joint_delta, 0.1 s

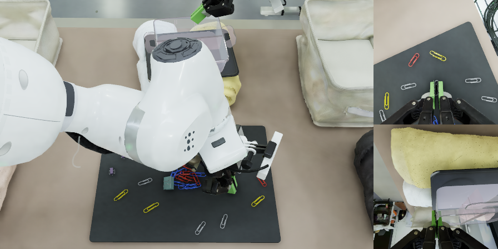R joints 13 39 6 -72 40 112 88, 678 -33 140, -11 63 -77, -99 -13 4, 3. L joints -46 14 -7 -124 -26 146 81, 326 -93 18, -14 -32 -94, -92 39 0, 7. Camera 1 0 701, 57 -1 -82, 0 -100 1

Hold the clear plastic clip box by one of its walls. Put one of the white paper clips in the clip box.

R500500500500500500500497 L504477510510516466482493
